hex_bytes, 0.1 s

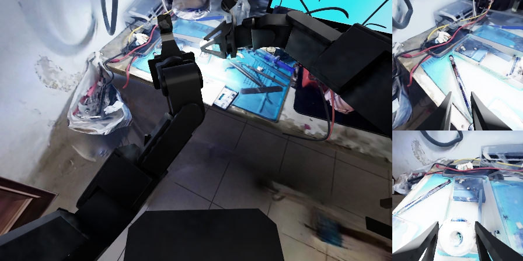R 29 322 492, -92 35 20, 23 5 97, 46. L -74 307 387, -26 43 86, 96 1 29, 24. Base. Camera 374, 0 86 51, 100 0 0

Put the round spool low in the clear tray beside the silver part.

80C7F1819800800800932800800800800800800C0F800800800
